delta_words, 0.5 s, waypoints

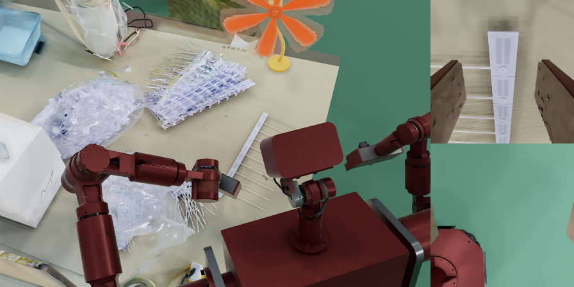R 473 1101 640, -10 97 24, 96 3 27, 74. L 15 1108 554, 13 96 25, -89 0 46, 37. Camera 1161, 0 84 55, 100 0 0

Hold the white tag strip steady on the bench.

R right 0 tipaway 0 L left 2 down 10 near 1 tipaway 0 close 1
